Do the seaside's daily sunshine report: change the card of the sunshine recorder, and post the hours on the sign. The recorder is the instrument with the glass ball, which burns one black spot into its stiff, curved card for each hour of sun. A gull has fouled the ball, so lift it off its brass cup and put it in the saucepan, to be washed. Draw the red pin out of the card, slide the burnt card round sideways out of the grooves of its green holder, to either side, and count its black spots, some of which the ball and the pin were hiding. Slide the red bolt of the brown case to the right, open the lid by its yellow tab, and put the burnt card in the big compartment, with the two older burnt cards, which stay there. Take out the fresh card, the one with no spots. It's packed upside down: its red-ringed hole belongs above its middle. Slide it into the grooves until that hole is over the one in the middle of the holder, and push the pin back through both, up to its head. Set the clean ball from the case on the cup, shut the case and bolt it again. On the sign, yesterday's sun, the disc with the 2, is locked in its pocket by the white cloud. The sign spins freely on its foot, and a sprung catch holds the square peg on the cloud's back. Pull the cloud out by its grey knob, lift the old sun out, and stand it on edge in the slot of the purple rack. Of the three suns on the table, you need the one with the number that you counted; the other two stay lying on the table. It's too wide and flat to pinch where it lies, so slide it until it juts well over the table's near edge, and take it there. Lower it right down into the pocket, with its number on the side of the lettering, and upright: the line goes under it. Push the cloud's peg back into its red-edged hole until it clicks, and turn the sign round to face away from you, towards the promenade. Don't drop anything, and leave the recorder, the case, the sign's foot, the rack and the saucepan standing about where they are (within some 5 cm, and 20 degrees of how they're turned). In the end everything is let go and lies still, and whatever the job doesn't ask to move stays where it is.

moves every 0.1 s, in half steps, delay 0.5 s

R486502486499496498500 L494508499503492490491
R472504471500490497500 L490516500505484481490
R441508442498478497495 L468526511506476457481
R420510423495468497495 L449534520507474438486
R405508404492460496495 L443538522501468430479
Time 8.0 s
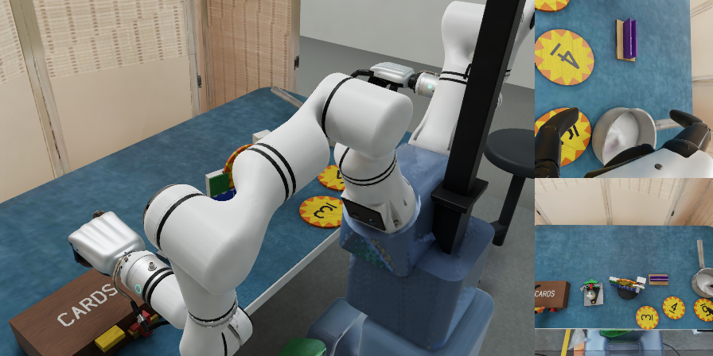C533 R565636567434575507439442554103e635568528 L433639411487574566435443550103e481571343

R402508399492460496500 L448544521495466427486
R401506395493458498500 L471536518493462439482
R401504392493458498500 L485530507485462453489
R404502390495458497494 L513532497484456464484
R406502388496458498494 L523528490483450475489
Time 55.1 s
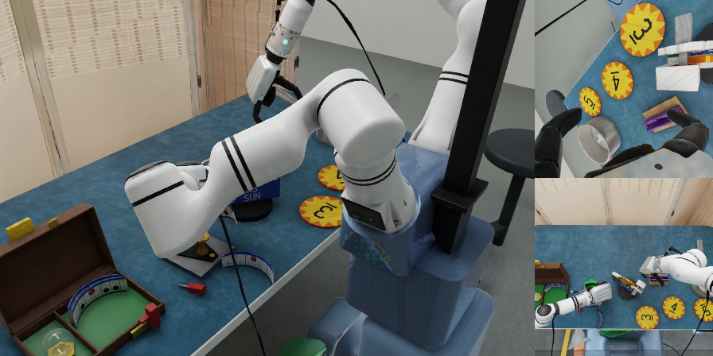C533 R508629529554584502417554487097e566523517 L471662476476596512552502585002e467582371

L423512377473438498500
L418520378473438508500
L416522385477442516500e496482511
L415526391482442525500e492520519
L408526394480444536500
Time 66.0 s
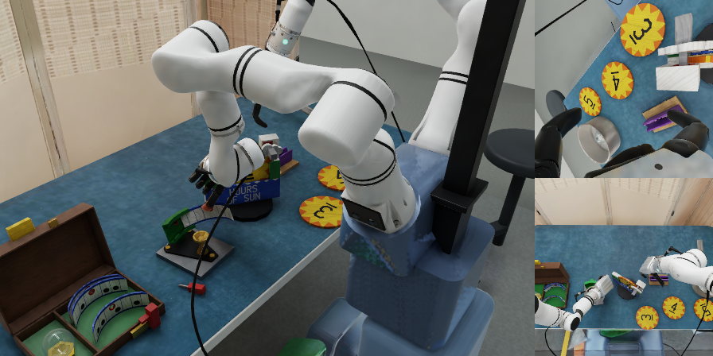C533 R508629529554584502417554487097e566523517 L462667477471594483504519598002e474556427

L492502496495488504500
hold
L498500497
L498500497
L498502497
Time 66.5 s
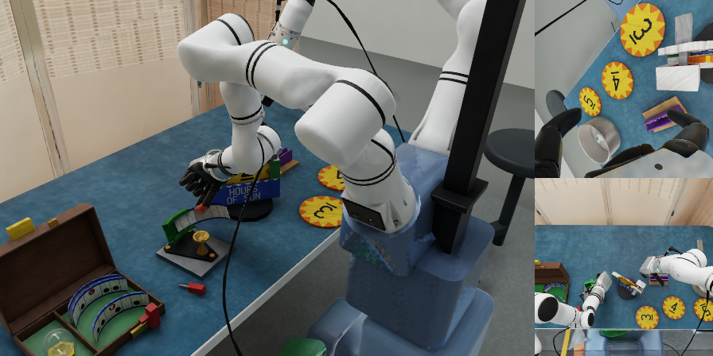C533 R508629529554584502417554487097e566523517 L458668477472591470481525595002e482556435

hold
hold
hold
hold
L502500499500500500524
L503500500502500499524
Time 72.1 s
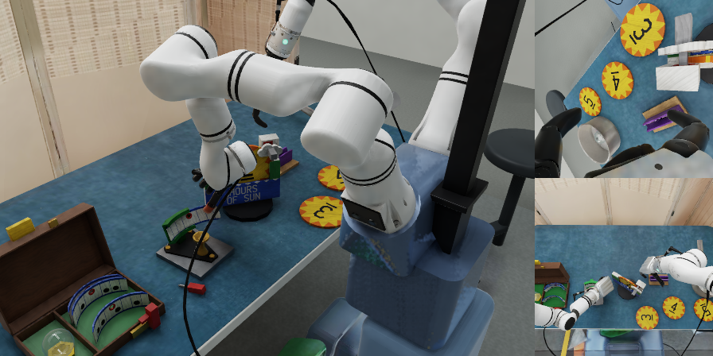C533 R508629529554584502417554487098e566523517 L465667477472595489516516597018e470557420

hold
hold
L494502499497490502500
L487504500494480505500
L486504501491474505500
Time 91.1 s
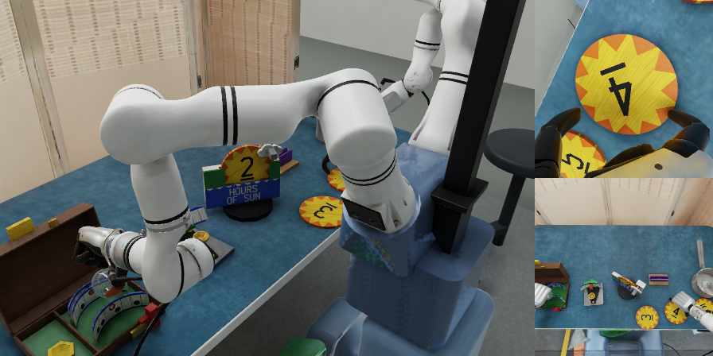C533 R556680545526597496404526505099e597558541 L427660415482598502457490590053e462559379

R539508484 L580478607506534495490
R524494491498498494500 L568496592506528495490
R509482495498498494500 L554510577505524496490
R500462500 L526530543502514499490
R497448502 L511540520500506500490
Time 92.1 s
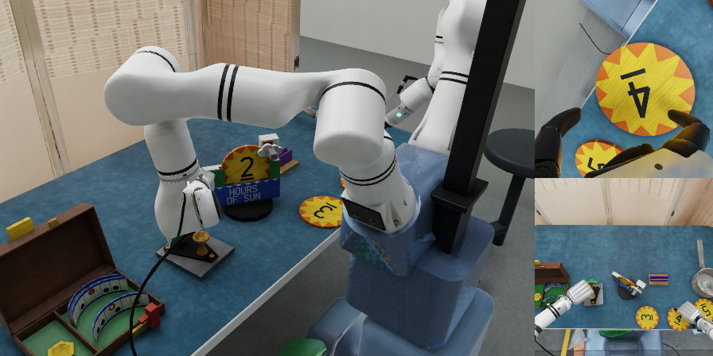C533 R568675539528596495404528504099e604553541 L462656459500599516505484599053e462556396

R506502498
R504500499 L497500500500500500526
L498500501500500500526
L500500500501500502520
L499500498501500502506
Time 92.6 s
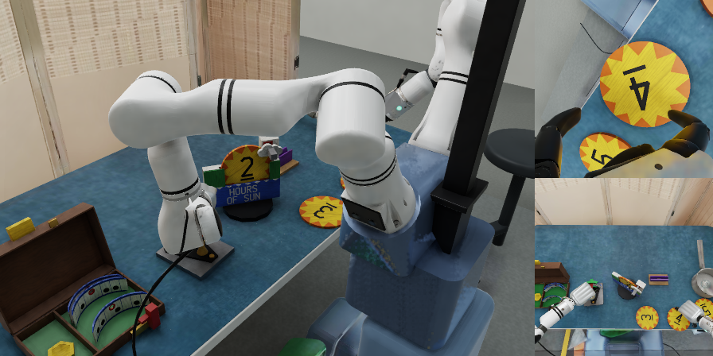C533 R568672540528596496404528504099e604549540 L462664459500599515505485599053e462564397

hold
hold
hold
hold
hold
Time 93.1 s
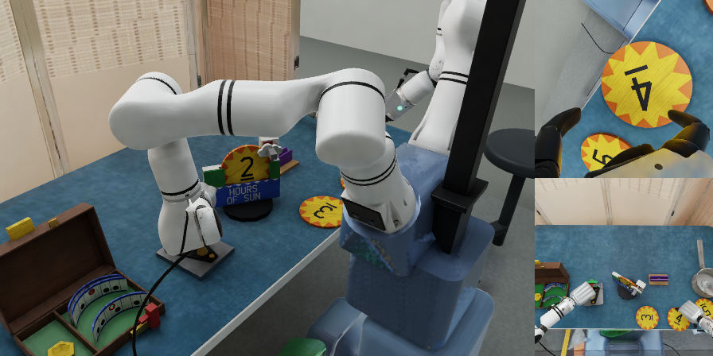C533 R569672539528596496404528504099e604549540 L462664459499599516505484599066e462564397

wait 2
R488508517 L500482497
R475516536 L501462494
R465522549 L499446493
R465524549 L499442493502498499500
R481534528 L488440494506486488500
R492540509 L475438494511474478500
R499528496 L448434496511458466500
R494508499 L431430496512444454500
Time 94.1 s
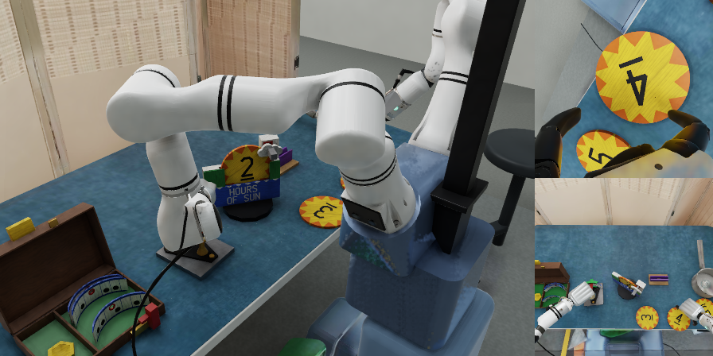C533 R566674544529596495404529505099e603551540 L462660458499599516505484599066e462560395

R502500496 L410438493510436458496
R511500488 L406450485509432460500
R521500478 L398464471508426465500
R527500479 L392470464508422471500
R527500479 L393480455510418477500
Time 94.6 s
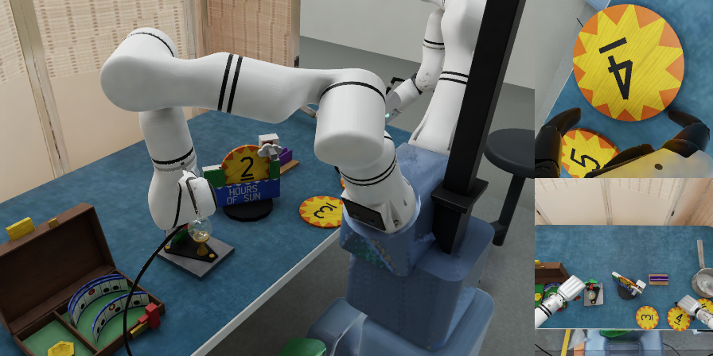C533 R564681548529596495404529504099e600557541 L456645456517596525477480595067e463547391

R527500479 L396482453512416483500
R520498484 L406488447516416488500
R516500488 L412490447519418495500
R506500495 L421494446524418501500
L428498448527418504500
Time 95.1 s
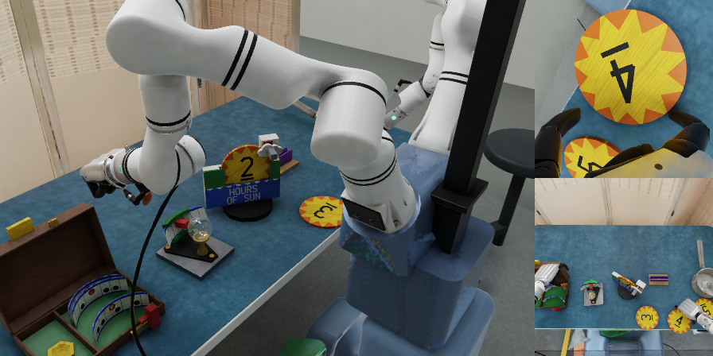C533 R568681544528596496404528504099e603558541 L429635448521585547418489557067e468535389

R494486505 L440504448532420508500
R486474511 L449504449536422513500e484558528
R487458513 L459518461536432513500e483570524
R491448507 L462526472537438514500
R495466504 L472530494527458509500
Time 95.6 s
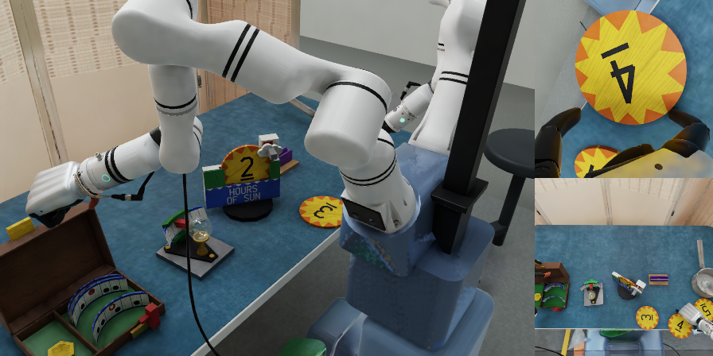C533 R572681541528596496404529504099e606557541 L405633432482575564402492483067e468536399

R498488504 L479526506515476503500
L489514509507490502500
L498506504
hold
hold
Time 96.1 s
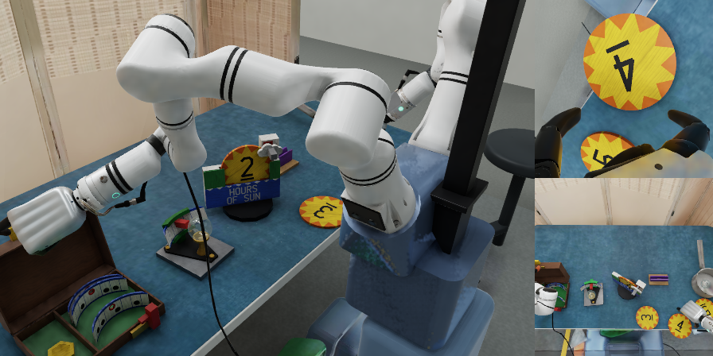C533 R570673542528596495404528504099e605550540 L393635422436550559431497427067e465550406

hold
R505502496492512499495 L491508507
R512502493484522500495 L480516516
R535502490473542498485 L476520524
R553500486465558497488 L477520523
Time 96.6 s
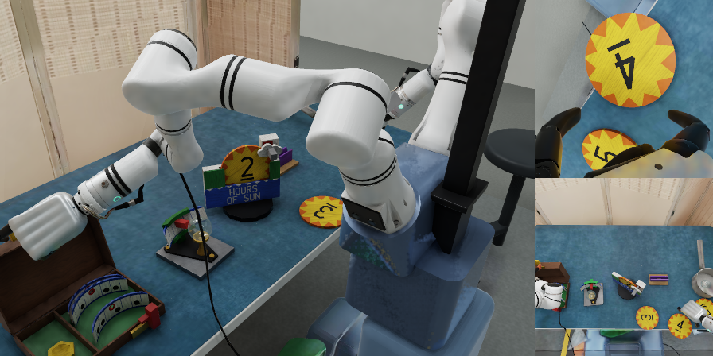C533 R570672542528596496404529504099e605549540 L391638423431546556437500423066e465556409

R573500485459568497484 L488512514502500499460
R580498482458572498489 L499508506502500499460
R580500482456570497484 L501504502502500499461
R573500480456570499490 L501504502502500499463
R562502481456568502486 L515498490502500499463
R557506478453568502491 L529492479503500500463
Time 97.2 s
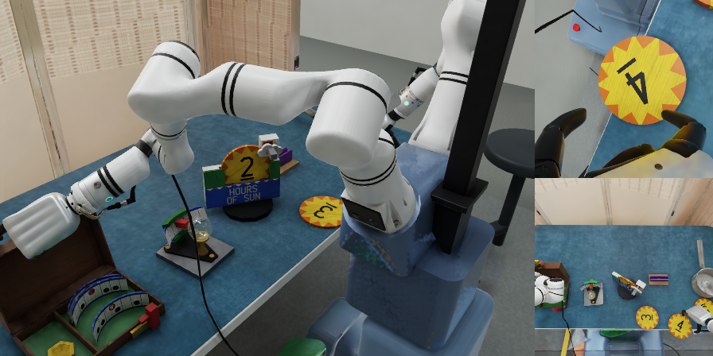C533 R578672538521590462411533531083e609548539 L386640427431546556437499422055e465560411

R544510478453566505486 L547488465501500502490
R538514477451566506491 L558488457501502502490
R530520476448564506488 L563496450
R523524477447564507492 L566502448497502500490
R511528478445562508500 L568512448e490512472
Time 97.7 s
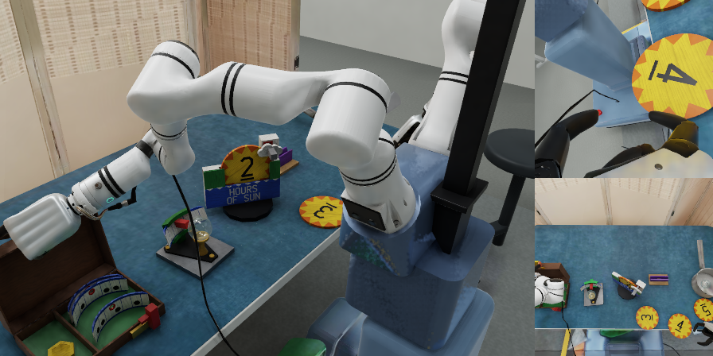C533 R594672532479564426445554563055e616550537 L387640426431545556437500422044e465559410

R505534478445562508500 L570518447e490522472
R493538485442560508500 L567528446
R486540488439558507500 L567536449
R473542491445552508500 L564546452
R466542489448548506500 L562554453495500494490
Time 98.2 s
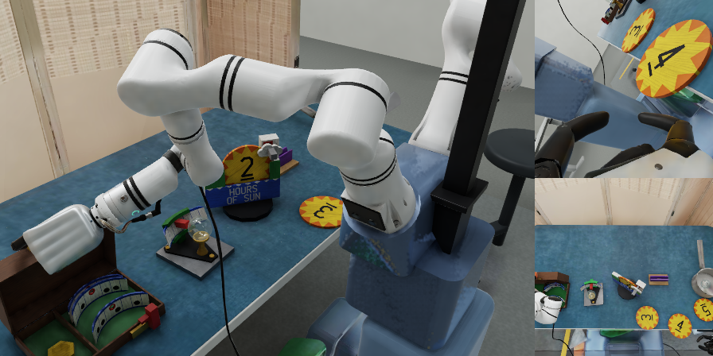C533 R601675528428526436482582554032e620566537 L401637415429541557437500422044e464555406

R464528490464534503500 L559564455495500491490
R468514489480518503500 L558574457494500489490
R480504498491510502500 L551578464494502489490
R492500499 L543574474495502491490e512570480
L532568482497502492490e513560482
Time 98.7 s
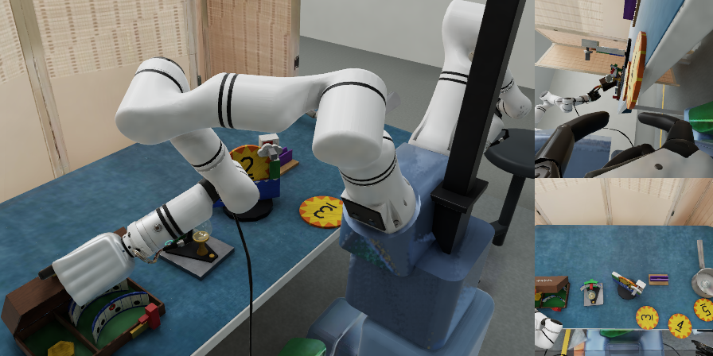C533 R597684528402499481497599510032e624589529 L415642403429540557437499422044e463564401

L526562487498502494490
L518552493498502494490
L514542499
L510536500498502497490
L508534501
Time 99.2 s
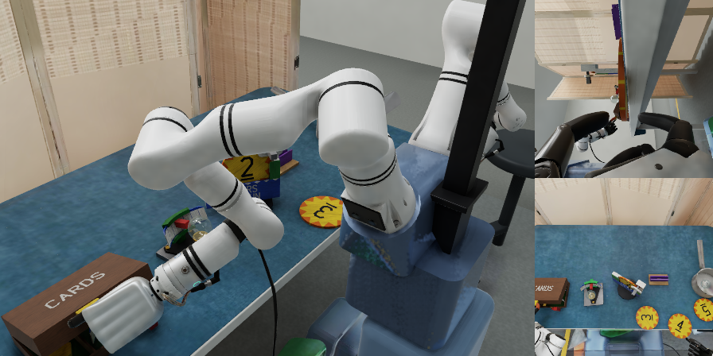C533 R593687526400496494496600496032e623595526 L427659393431548555438500422044e464579398

L507520505
L505508506
L502502506500502497527
L502502506500502497527
L502502506500502497522
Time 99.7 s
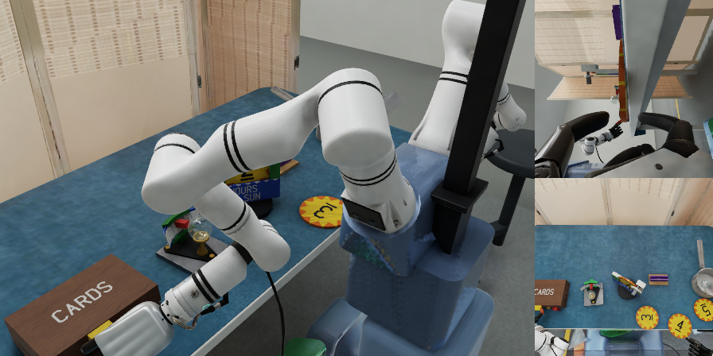C533 R593687526400496494496600497032e623595526 L431670390433551553438500422044e467588397

L499500506500502500506
hold
hold
hold
hold
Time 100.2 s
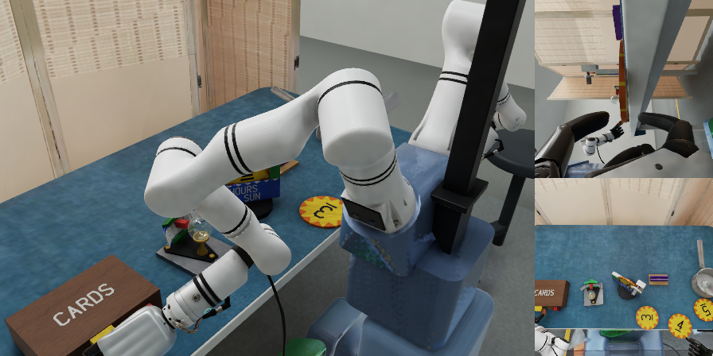C533 R593687526400496494496600497032e623595526 L431672390434552553437500422057e468589397

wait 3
R483500498 L513490490
R468500498 L525480480
R458498498 L538480474499496496495
R460498498 L541482478498494494495
R476498499 L551498513497490487482
R493500501 L559514545494486479484
R502502499500500500470 L560514582490492485488
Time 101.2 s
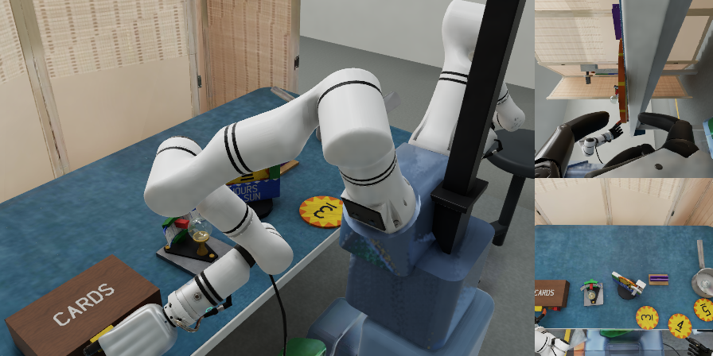C533 R591687526400496494496600497032e622594527 L433670390434552554437500423058e468589397

R502500499500500500470 L558504595485498491500
R497500492499510498495 L536508577489502496500
R496500488499522498500 L511510550494502499500
R493500485497536500500 L501506520
R493500485498544501500 L502504506e506490523
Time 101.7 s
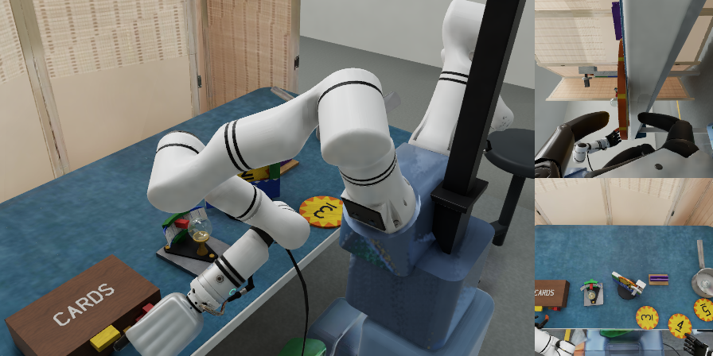C533 R584687526400495494496600497020e618591531 L444669393436561547442502418041e468589401

R491500482498550501499 Le503486523
R488500482497556500499
R482500481497562500499
R478500482497566500499
R475500482496568501499
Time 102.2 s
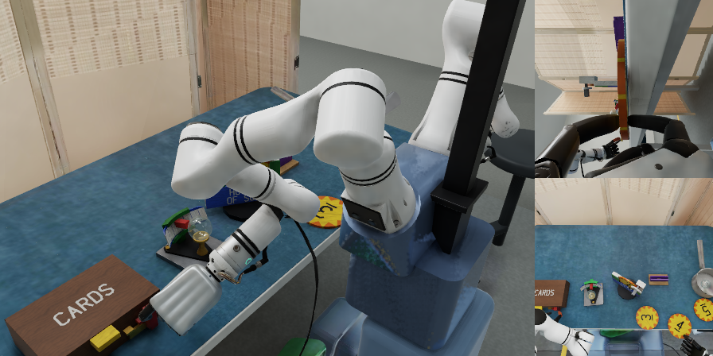C533 R583687524401495511495600498006e621590530 L450670406438565543442498419037e473592413

R473500483495570504499
R472500487495568504499 Le502490516
R468500489497566502499 Le504488517
R475500494497552502499 L498498504
R481500495498538504499
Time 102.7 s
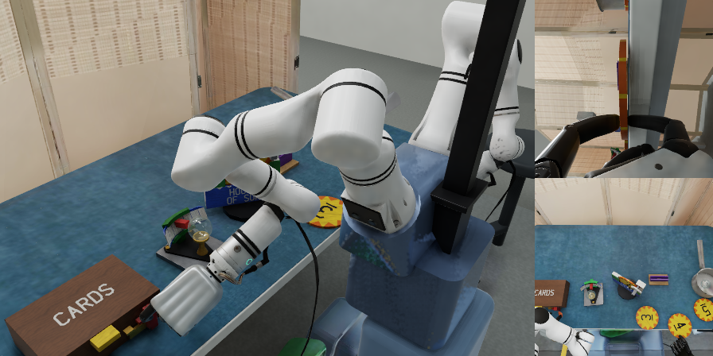C533 R580687520418495557496600502006e631593522 L450671406438565543442498419037e474590415

R492500496498520501499
R496500495498506501499
R502500499500502500529
R502500499500500500529
R499500498500500500517
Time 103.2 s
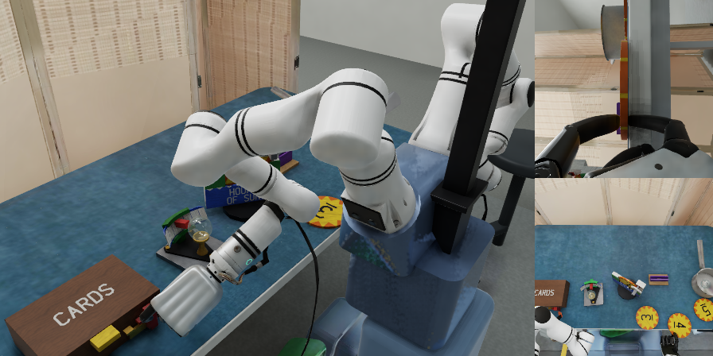C533 R573687518457496590496600503006e634607505 L450671406438566543442498419037e474589417

hold
hold
hold
hold
R506502498500488500500
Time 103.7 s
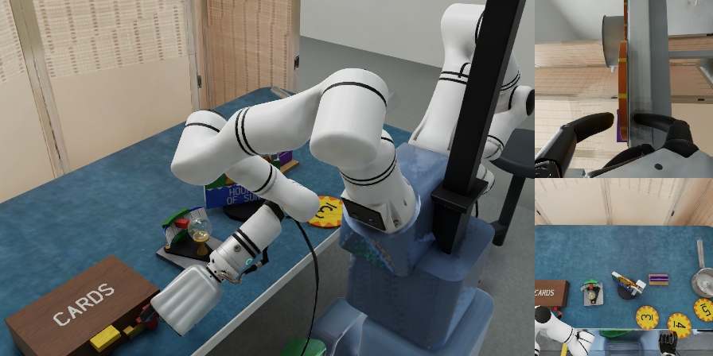C533 R573687517462496592496600503023e633609502 L450671406438566543442498419037e474589417

R513502497500476500500
R526502500502456499500
R530500502502442499500
R536502510502432496500
R535502515502426496500
R535502521505426496500
R532502521505430496500
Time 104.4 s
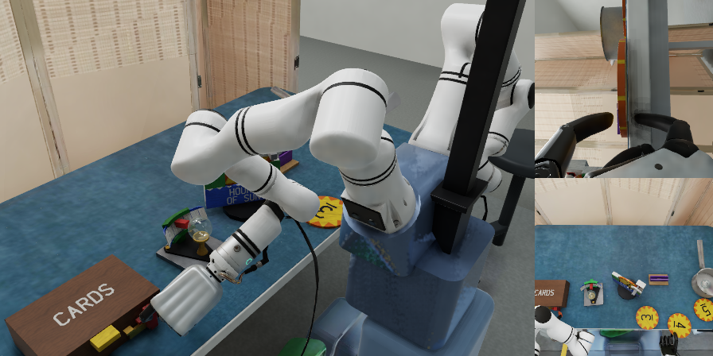C533 R574687517452496588494600502024e634605506 L450671406438566543442498419037e474589418

R523500520503436498500 Le502494509
R517498522504442499500 Le503494510
R512498521503448500500
R506500521502452499500
R501500514500460500500
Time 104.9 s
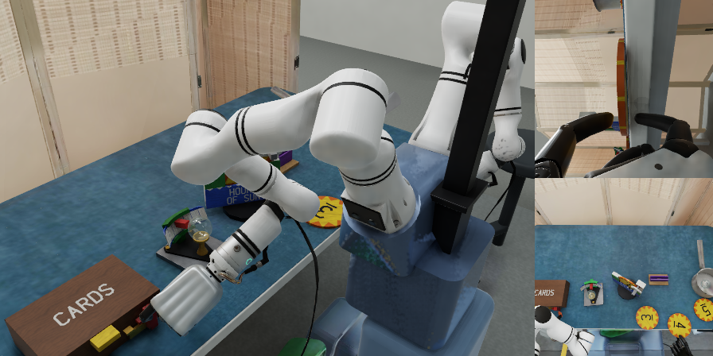C533 R581687519412496547494600498024e631590524 L450671406438566543442498419037e474589418

R499500511501468502500
R501502502500482500500
hold
R502500496
hold
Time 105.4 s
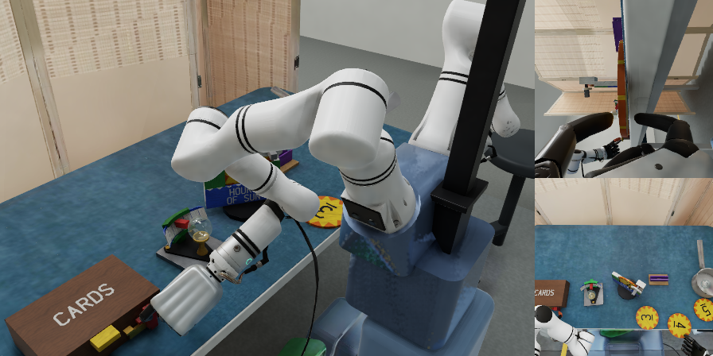C533 R584687525400496504496600497024e621589530 L450671406438566543442498419037e475588419

hold
hold
hold
hold
L489510506
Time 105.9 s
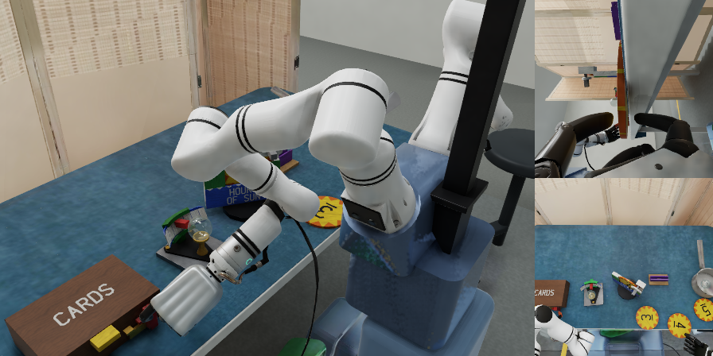C533 R584687526400496494496600497024e619591531 L450671406438566543442498419036e475588419

L476520512500502500500
L470524517
L473526514500504500500
L485516507500502500466
L497506500500500500466
L502504499500500500487
L502502499500500500487
L502502499500500497487
hold
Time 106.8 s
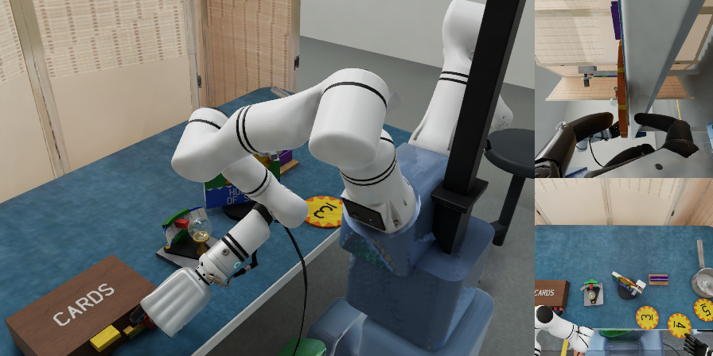C533 R584687526400496493496600496024e619591531 L444675409439566544440498420027e475588419

hold
L494502489
L487502480
L483502475
L483502475
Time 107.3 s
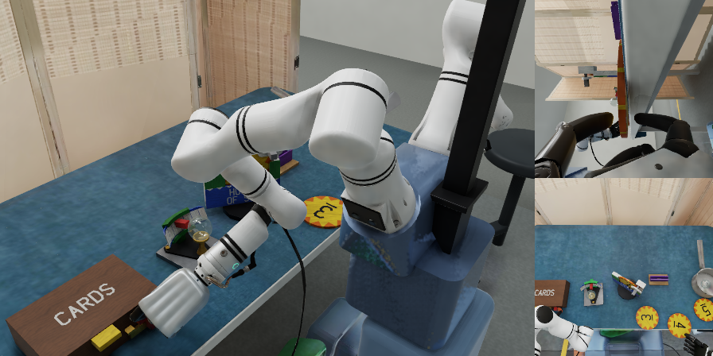C533 R584687526400496493496600496024e619591531 L444675409439566544440498420018e475588419

L489502483
L497502492
L499502496500500500521
L499502496500500500521
L499502496500500500516
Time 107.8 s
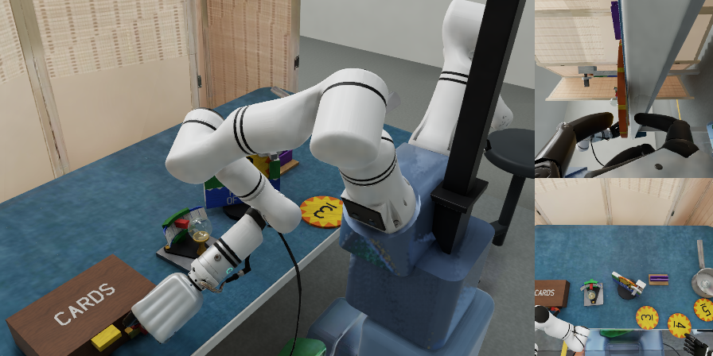C533 R584687526400496493496600496024e619591531 L441675405439566544440498420018e473588416

L499500498500500500505
hold
hold
hold
hold
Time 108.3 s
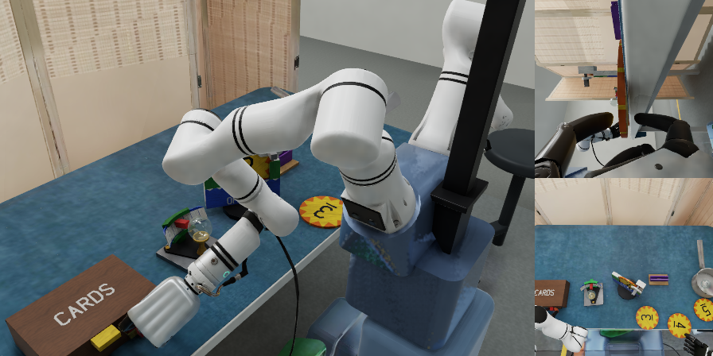C533 R584687526400496493496600496024e619591531 L440676404439566545440498420026e472587415

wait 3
R500500500500500500473
R500500500500500500473
R498500494500512500493
R493498488500522500500
R489498486500536500500
R487498487501542502500
R486500483498552501498
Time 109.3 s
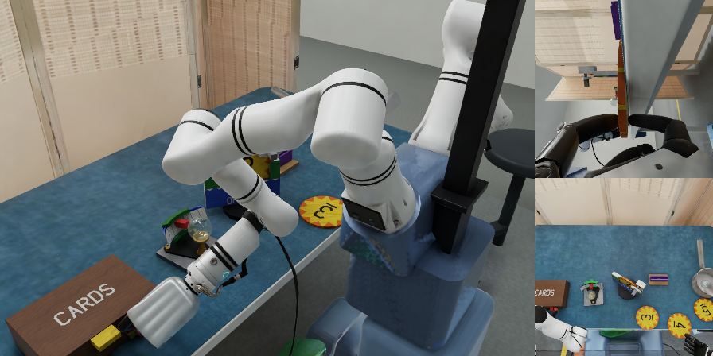C533 R584687526400496493496600496008e619590531 L440676404439566545440498420027e472587415

R485500484498558501498
R482500484497564500498
R478500485497568500498
R472500484497570502498
R470500485495570504498
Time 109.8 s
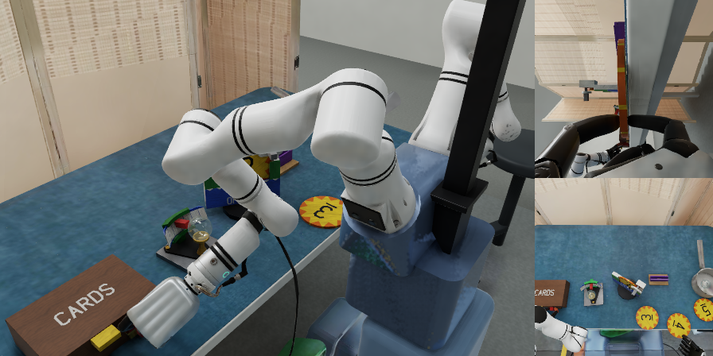C533 R582687522402496518495600499007e624588529 L440676404439566545440498420027e472587415

R471498490497570502498
R471498492498568504498
R476500496498554504498
R482500499500538503498
R494500502500520500498
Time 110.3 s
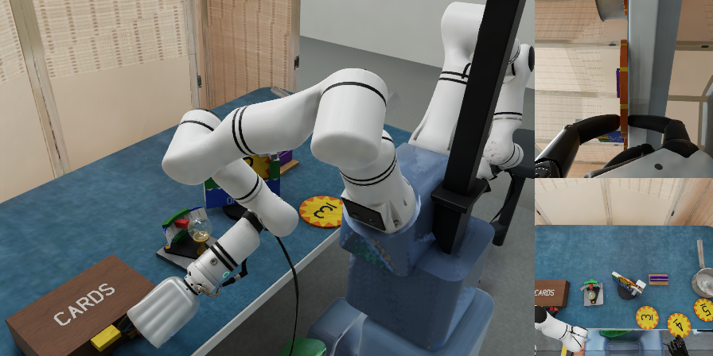C533 R578687518425496566496600502007e636594517 L440676404439566545440498420027e472587415

R498500501500508500498
R502500503500502500528
R501500502500500500528
R501500502500500500517
R500498503500500500505
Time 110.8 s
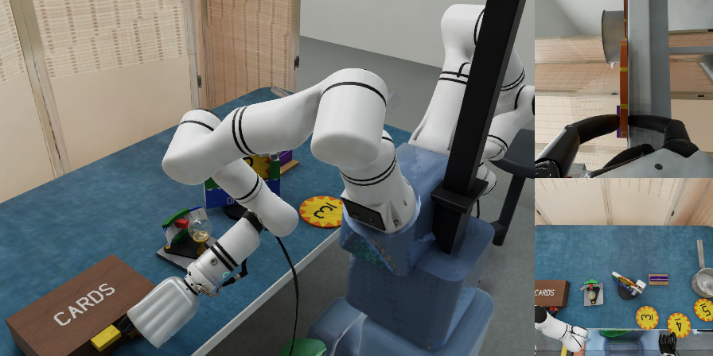C533 R572687517460495592496600503007e636608499 L440676404439566545440498420028e472587415

hold
hold
hold
R506502485
R512504470
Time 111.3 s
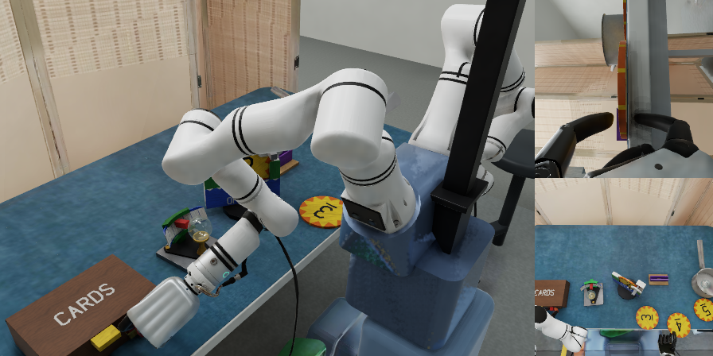C533 R572687517462496592496600503023e636609498 L440676404439566545440498420028e472587415

R516506462
R515504465
R508500478
R501500492
hold
hold
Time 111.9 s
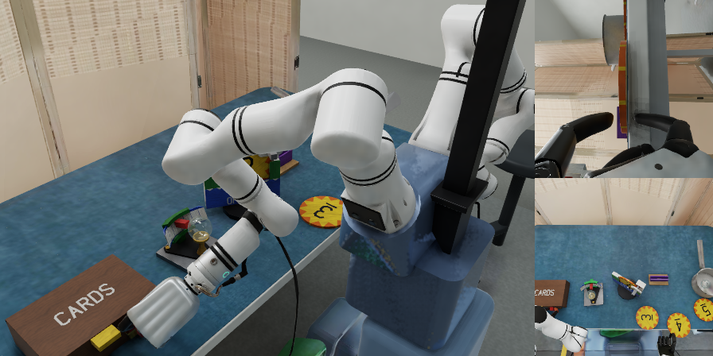C533 R574687514462496592496600503024e636609496 L440676404439566545440498420028e472587415

hold
R493494498508492497505
R486488496516484495505
R483480475525462493510
R484474457530442489509
R493472437532426495512 L512488493
R499468429531420501509 L525474483
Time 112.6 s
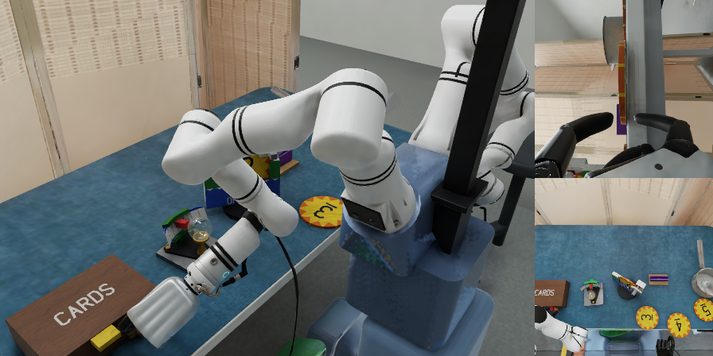C533 R575687510461495592496600504024e637610494 L440676404439566545440498420028e472587415

R497466428536420507511 L529468485505494496500
R490462436541422516509 L528472493513488490500
R480460447546428522511 L545484521530474483500
R474458457551432526508 L561496544545460477500
R459452471558440528509 L577512574558456469500
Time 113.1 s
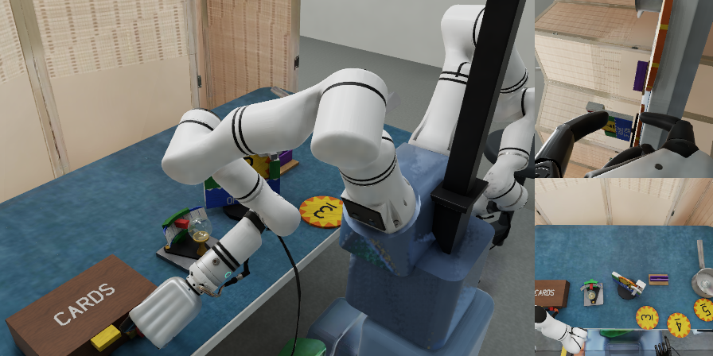C533 R570681500425478562493596525035e637609496 L442675403439566545440499420028e472586414

R452450482562444530508 L581516589562454466500
R443448496565450530510 L584512602563456463500e481496431
R438448509569454529507 L580502610563458463500e486506424
R432446521571460525508 L577492615564460462500
R430446528573462524507 L576486618564464459500
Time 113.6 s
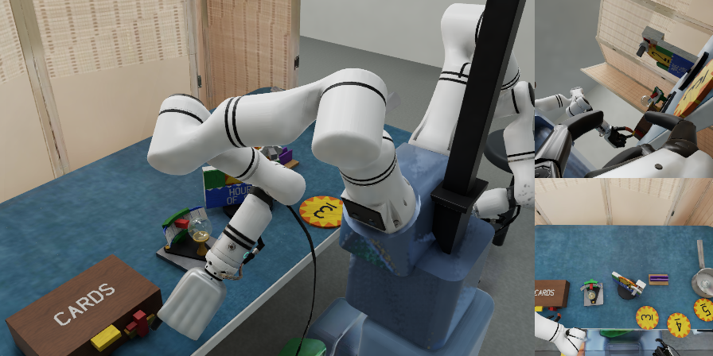C533 R566670486412453492455576546047e632609504 L455672407439563548461528412028e467579409

R426444536575464520506 L574476618563466457505
R423446541577466516500 L574470615561468454505
R418446548576468511500 L573462613559468453500
R416448549576468509500 L571456612560468450500e543568422
R418450555578470504500 L570444610560468447500e554574426
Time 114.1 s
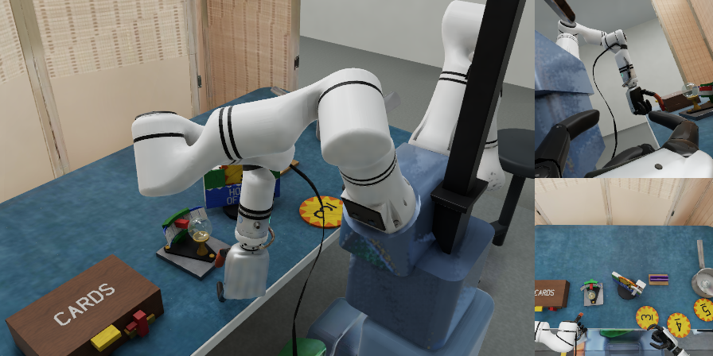C533 R550658486440462430420528553057e619606518 L477674434439555558510577437028e464579392

R418452558578472502500 L565440607559464443500
R417454559577474500500 L557432600558464438500
R418456560577474497500 L552428594556466435500
R418460560579474493500 L534434575546468443500
R417462563582476491500 L525442560536472449500
